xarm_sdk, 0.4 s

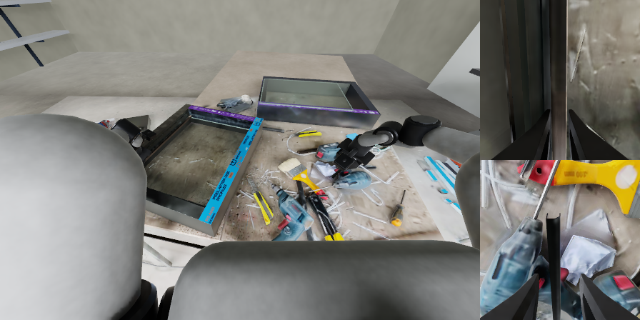R 491 -325 120, 12 7 -99, 77 62 14, 33. L 569 481 65, 31 20 -93, -33 -89 -31, 14. Base. Camera 63 61 588, 70 -1 -71, -1 -100 0
right.set_servo_cartesian([491.0, -325.2, 120.0, 172.1, 0.9, 128.4])
right.set_gripper_position(309)
left.set_servo_cartesian([569.4, 480.7, 65.3, -161.8, -12.3, -24.2])
left.set_gripper_position(136)
base.move(0.0, 0.0, 0.0)

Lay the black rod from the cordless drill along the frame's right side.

right.set_servo_cartesian([490.9, -325.2, 120.1, 172.2, 0.9, 128.4])
right.set_gripper_position(314)
left.set_servo_cartesian([569.6, 473.1, 83.1, -162.1, -13.0, -24.2])
left.set_gripper_position(94)
